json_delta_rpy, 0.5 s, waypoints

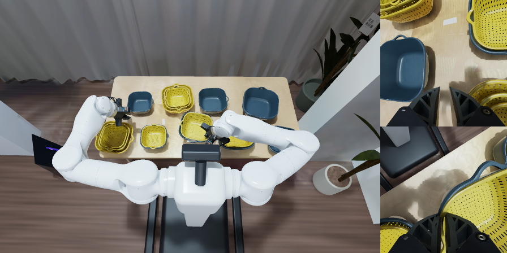R 310 -61 161, 16 25 -95, 50 81 30, 4. L 454 387 125, 31 -33 -89, -95 -6 -31, 12. Camera -193 31 1240, 46 0 -89, 1 -100 0

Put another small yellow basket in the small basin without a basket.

{"right": {"position": {"x": 18.7, "y": -199.4, "z": 10.7}, "rotation": {"roll": 1.1, "pitch": -0.1, "yaw": 9.3}, "grip": 0.00}, "left": {"position": {"x": -147.1, "y": 46.4, "z": -2.6}, "rotation": {"roll": -0.6, "pitch": 0.2, "yaw": 5.4}}}
